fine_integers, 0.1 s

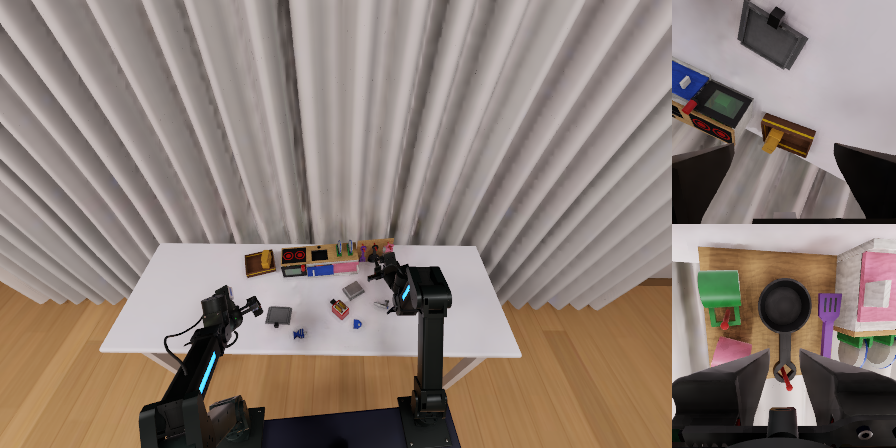R 522 -218 98, 94 27 -22, -27 96 0, 25. L 311 269 162, 67 -13 -73, -23 90 -38, 81. Camera -112 -5 1016, 68 -4 -73, -6 -100 0
52206,-21816,9817,-2441,17786,1989,2451,31057,26877,16209,-4669,23768,-3636,8147

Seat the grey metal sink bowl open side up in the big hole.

50453,-21525,10322,-2999,18825,1875,6606,31725,25168,16310,-6576,23964,-5195,8244
